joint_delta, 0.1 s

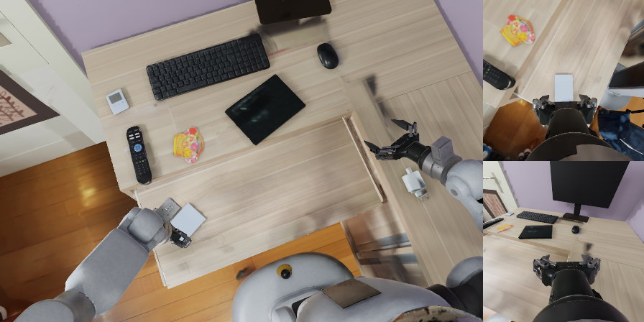R joints -108 40 53 126 47 -35 -5, 416 -335 194, 77 22 -60, 28 -96 1, 102. L joints 132 32 -50 -106 -69 30 16, 378 302 68, 8 -16 -98, -88 -47 1, 97. Camera 196 171 1302, 24 -10 -97, -36 -93 1

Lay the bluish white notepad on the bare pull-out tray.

L553552481523450476461492
